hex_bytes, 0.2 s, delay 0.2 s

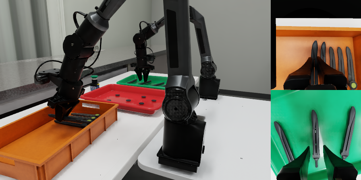R 44 254 1158, 8 99 13, 79 2 -62, 27. L -223 248 607, -39 91 14, 34 0 94, 12. Camera 293, 0 27 96, 100 0 0

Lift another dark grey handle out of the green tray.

7F87FC837800800800B747E1809839800800800FFF
